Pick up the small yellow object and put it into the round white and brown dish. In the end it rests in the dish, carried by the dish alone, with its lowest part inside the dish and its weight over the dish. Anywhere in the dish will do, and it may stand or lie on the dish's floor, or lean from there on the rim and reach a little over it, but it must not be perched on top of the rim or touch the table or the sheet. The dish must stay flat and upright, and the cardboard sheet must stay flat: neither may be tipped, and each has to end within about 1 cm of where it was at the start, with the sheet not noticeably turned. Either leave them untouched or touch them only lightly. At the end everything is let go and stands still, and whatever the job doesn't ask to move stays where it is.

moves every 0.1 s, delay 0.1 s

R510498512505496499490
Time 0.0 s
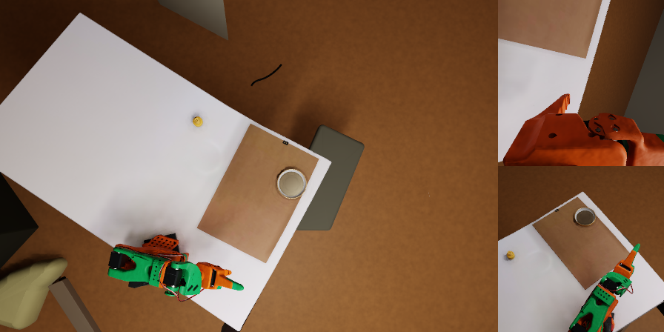C586 R490706201568572486428569509115

R518496523511494499490
R518496523512496499493
R515497525510495500491
R514497530510493501493
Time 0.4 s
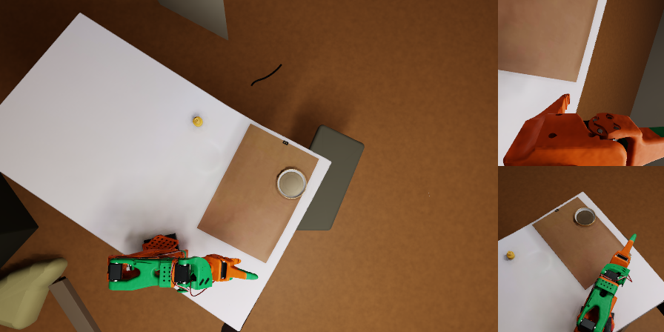C586 R497704209569572501428569509105

R514496530509493501495
R511497531508492501493
R509498533508492502494
R507498534508492502500
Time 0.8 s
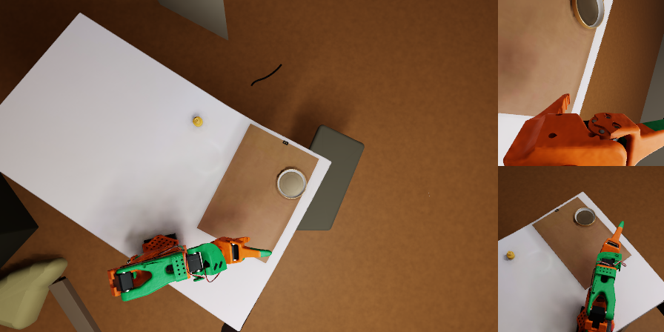C586 R502703225566572520426567506095

R504498534508493503491
R501499535509494504491
R500499535509495504494
R497500535509496505491
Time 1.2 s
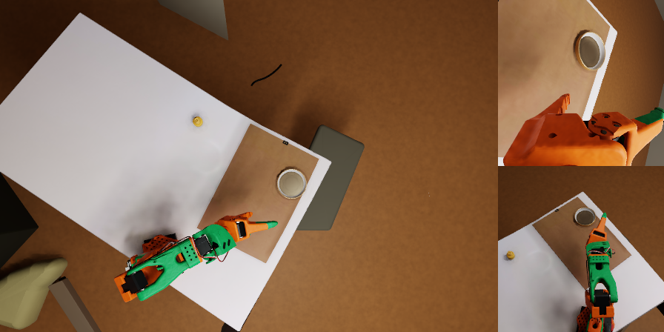C586 R503702238561572534423564504087

R495501534509496506492
R493501534508496506494
R491500533508496506490
R488501532507496507491
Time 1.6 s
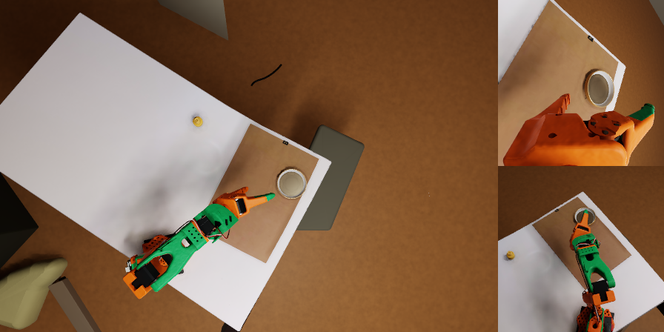C586 R499702254551571548418557503076

R488502532507497507494
R486502531507497507489
R483503530507498508490
R482504529506498508493
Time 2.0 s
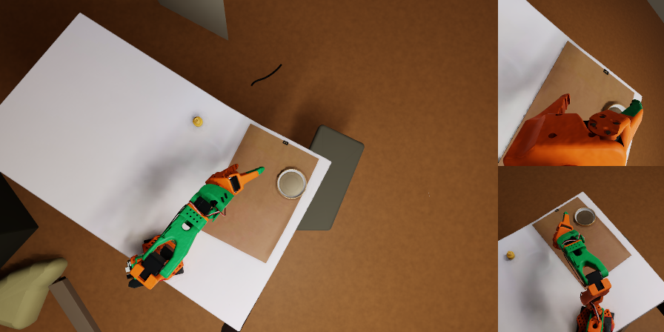C586 R494703266542571556413550502065

R480504528506498509489
R478504527506499510490
R478505526505500510493
R477505525505500511491
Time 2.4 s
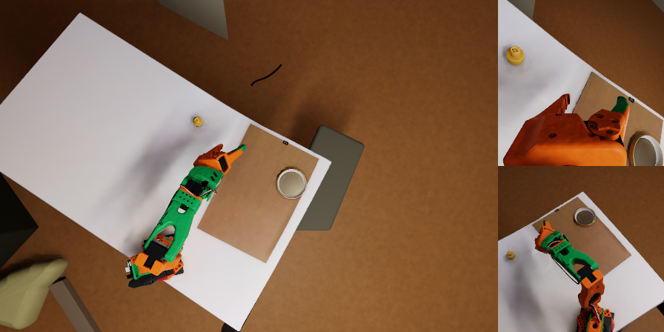C586 R483705279529571564407537501052

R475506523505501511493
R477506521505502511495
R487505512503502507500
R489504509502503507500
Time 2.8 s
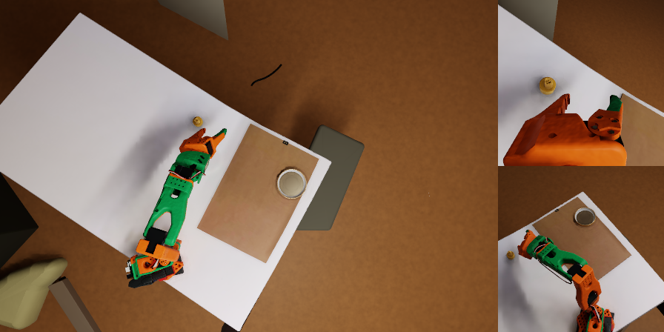C586 R474707287520570568403526502045

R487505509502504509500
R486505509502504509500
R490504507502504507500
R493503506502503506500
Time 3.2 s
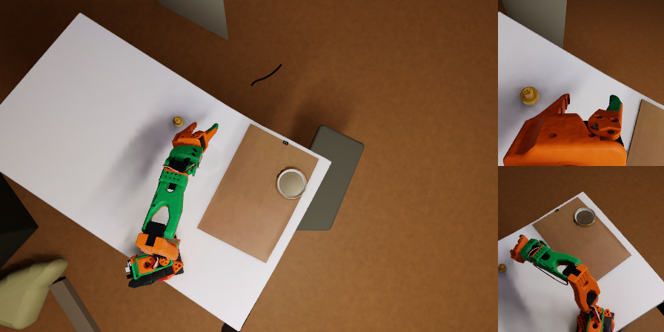C586 R469709291515571569401516505045

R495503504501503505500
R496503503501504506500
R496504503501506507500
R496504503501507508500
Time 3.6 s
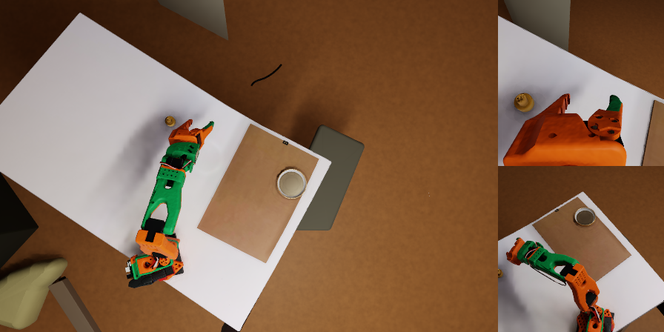C586 R466710292513571570401509509045

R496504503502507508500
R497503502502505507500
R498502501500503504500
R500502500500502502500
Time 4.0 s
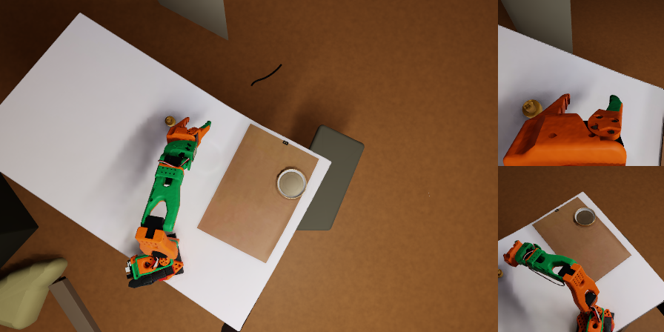C586 R465711293511570570401502514045

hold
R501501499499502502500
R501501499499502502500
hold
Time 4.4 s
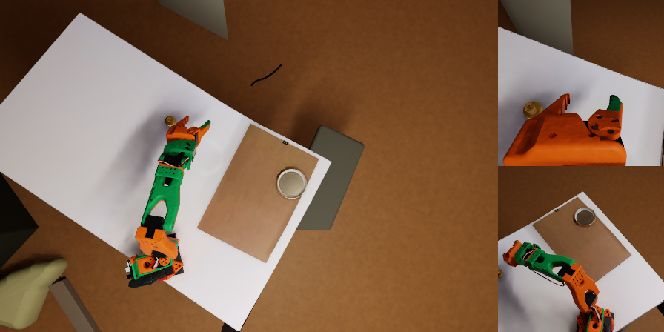C586 R465711293511570571401501515045

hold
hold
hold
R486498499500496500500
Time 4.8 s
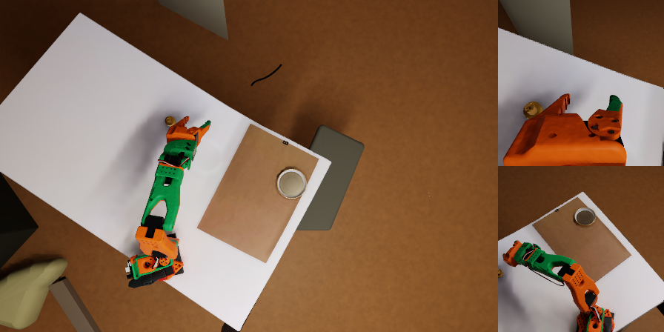C586 R465711293511570571401501515045

R475495500500492500500
R472495500500491500500
R485497499500495500500
R488500498500496500500
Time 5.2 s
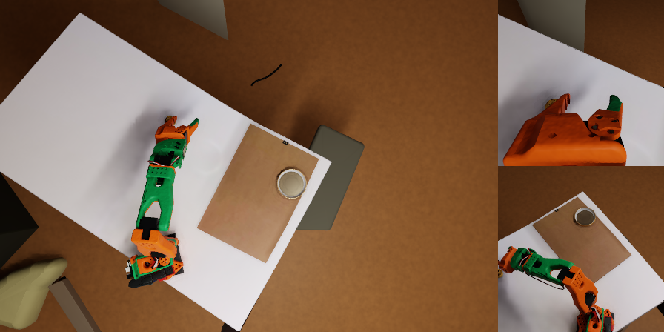C586 R457710294505570572400500506045

R487502498500496500500
R485502499500495500500
R489501499500496500500
R491500499501497500500
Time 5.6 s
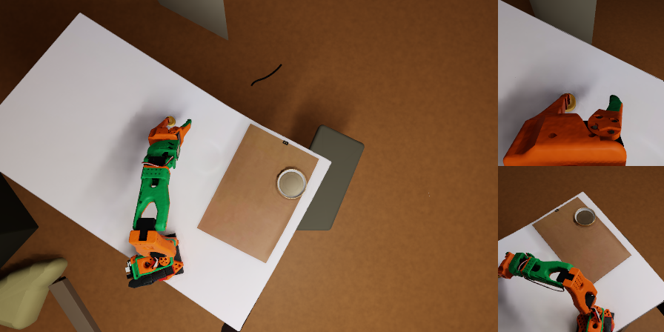C586 R452711293501571570400500501045

R491501499501497500500
R491500500501497500500
R492500500500497500500
R492500500
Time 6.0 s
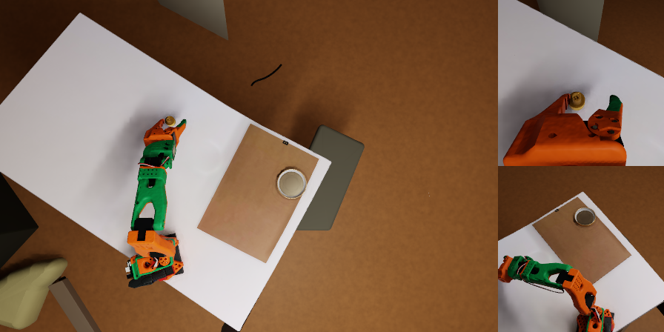C586 R449711293498571570400500497045

R495500500
R498499500
hold
hold
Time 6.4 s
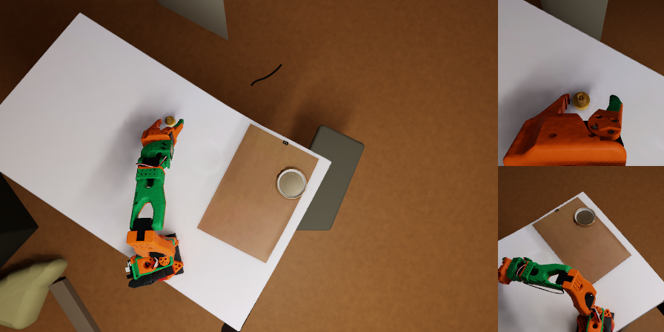C586 R448711293497571570400500496045

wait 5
R499507502
R500515505
R500518504
R499514503
R500510502
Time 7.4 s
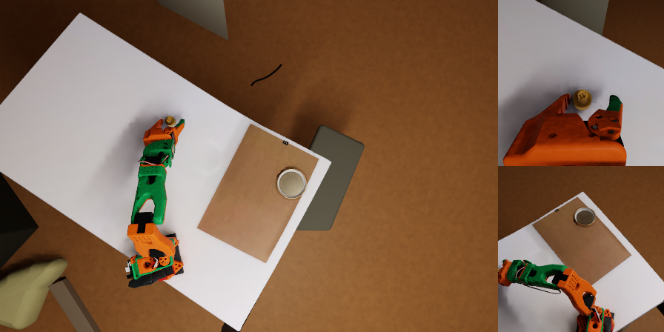C586 R447717294497571571400500495045

R500510500
R503507501501501500488
R507505501500502500487
R506503500500502500468
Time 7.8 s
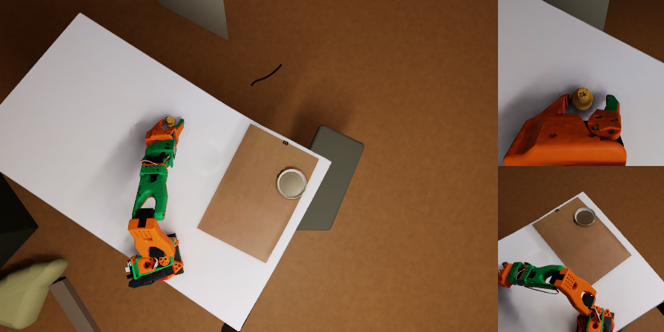C586 R447720294497570571400500495038

R503500500500501500474
R503500501500501500484
R503500500500501500488
R505488500500501500488
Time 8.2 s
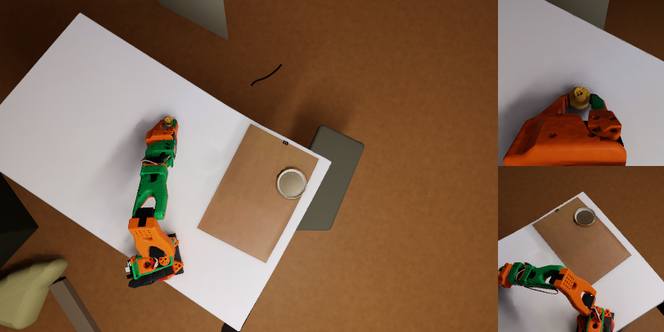C586 R447720294497570571400500495023

R506478499500502500488
R520470497501507500490
R534471493500511500490
R539482491500513500490
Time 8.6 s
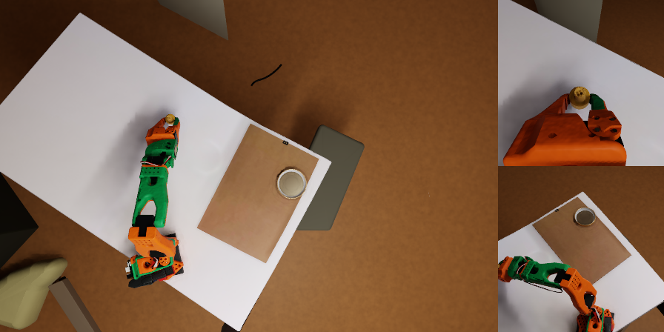C586 R452711293501570572400500501023

R536493490499512500490
R536498488499513500490
R522498493500508500490
R521499492500508500490
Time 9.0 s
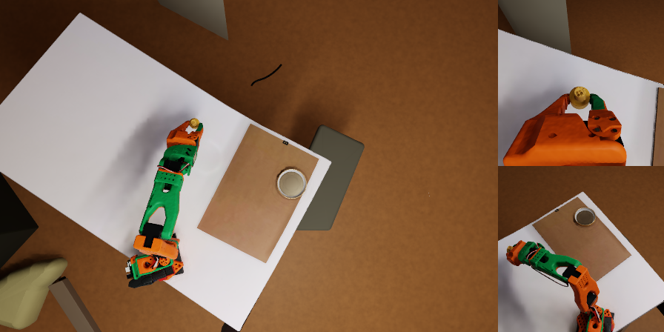C586 R467708290513570570402500519023

R530499489500511500490
R537499486500514500490
R535499485500513500490
R535499485500513500490
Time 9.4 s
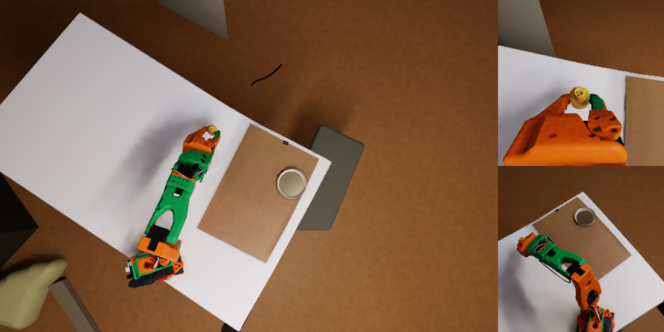C586 R478708285524571566406500533023

R535499485500513500490
R533499484500513499490
R533499483500513499490
R534500482500513500490
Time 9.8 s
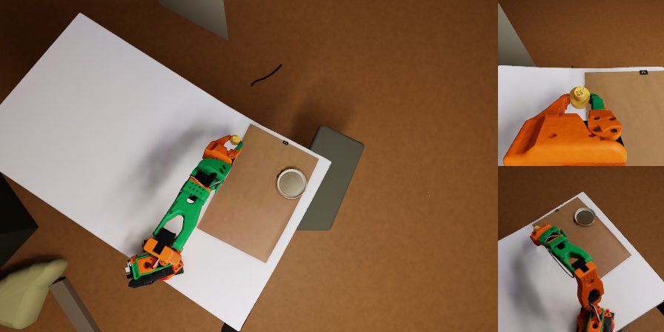C586 R494708278537570561415500552023

R534502481500513500490
R533504480500513500490
R532505480499512500490
R519502488500507500490
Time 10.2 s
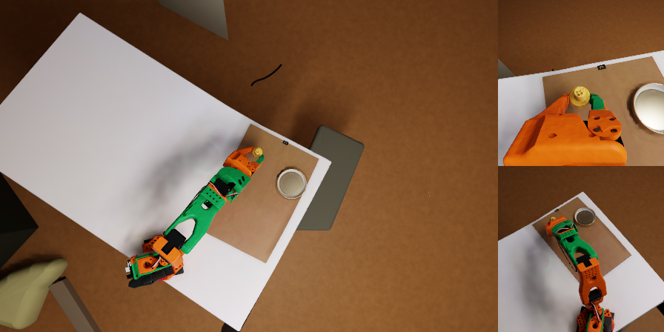C586 R505709271546571554424500565023

R519502487500507499490
R525506482500510500490
R529506478500512500490
R519502487500507499490
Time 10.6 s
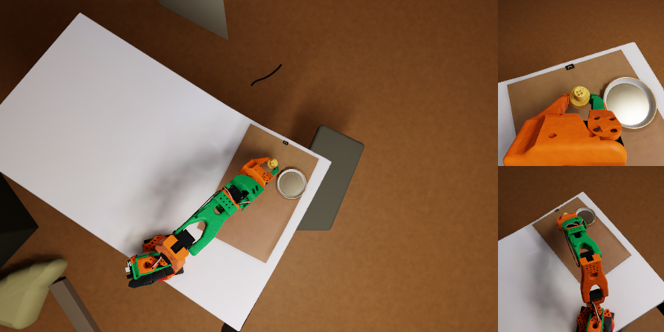C586 R514712265552571547433500575023

R515501489500506499490
R515502488500506500490
R515502487500506500490
R512501489500505500490
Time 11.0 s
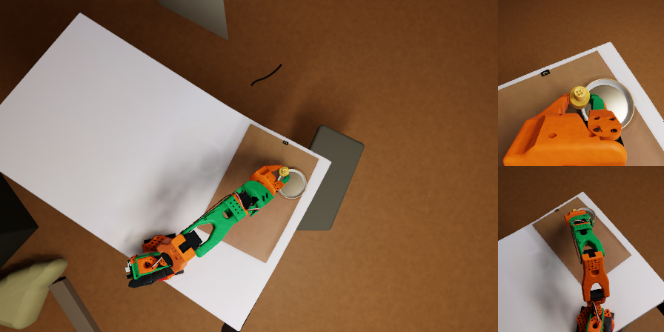C586 R521712260557571543440500580023

R510501491499504500490
R508501493499503500490
R507502494500502500490
R507501493500503500490
